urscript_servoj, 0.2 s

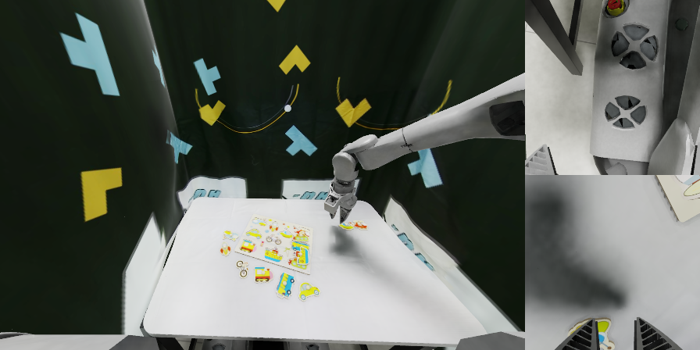R joints 49 -43 -147 -101 5 -10 53, 407 -321 66, 18 -21 -96, 75 66 -1, 30. L joints 150 2 0 -146 -14 51 10, -117 216 -151, 24 -1 -97, 12 -99 4, 119. Base. Camera -118 24 598, 86 -1 -51, 0 -100 1
servoj([0.8489, -0.7506, -2.5694, -1.7684, 0.0818, -0.1728, 0.9278]) # right
rq_move(192) # right
servoj([2.6207, 0.0291, -0.0022, -2.5402, -0.2466, 0.8828, 0.1790]) # left
rq_move(3) # left
set_base([0.000, 0.000, 0.0000])

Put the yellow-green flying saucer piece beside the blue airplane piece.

servoj([0.8554, -0.7796, -2.5971, -1.7417, 0.0535, -0.1436, 0.9128]) # right
rq_move(190) # right
rq_move(1) # left
set_base([0.000, 0.000, -0.0001])
